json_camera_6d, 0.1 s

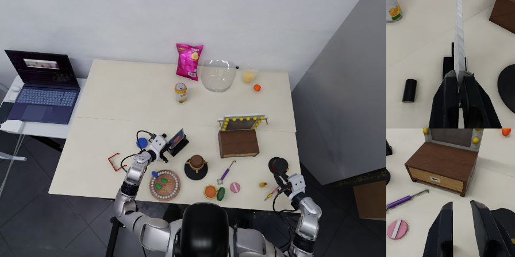R 341 184 827, -38 -58 71, 91 -38 18, 18. L -106 69 925, 60 -36 72, 72 64 -27, 3. Camera 1001, 1 -40 -92
{"right": {"position": [0.341, 0.184, 0.827], "rotation": [-0.166, -0.718, -0.676, 0.908, -0.379, 0.179], "gripper": 0.018}, "left": {"position": [-0.106, 0.069, 0.925], "rotation": [0.362, -0.674, -0.644, 0.717, 0.643, -0.270], "gripper": 0.003}}

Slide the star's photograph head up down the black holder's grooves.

{"right": {"position": [0.341, 0.184, 0.827], "rotation": [-0.167, -0.719, -0.675, 0.908, -0.378, 0.178], "gripper": 0.019}, "left": {"position": [-0.106, 0.071, 0.931], "rotation": [0.369, -0.682, -0.632, 0.716, 0.642, -0.275], "gripper": 0.000}}
